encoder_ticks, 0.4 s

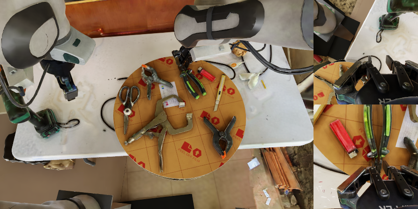R joints 4 30 21 -107 4 134 -7, 565 -12 99, -11 20 -97, -44 87 23, 27. L joints -1 -29 -4 -147 9 109 45, 339 322 268, -15 21 -97, 79 61 0, 41. Camera 93 21 763, 41 8 -91, 9 -100 -5
2093,2391,2292,836,2089,3575,1970,27,2042,1719,2005,371,2154,3286,2561,41

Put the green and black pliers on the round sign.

2092,2390,2293,835,2089,3574,1965,30,2042,1719,2005,371,2154,3286,2561,41
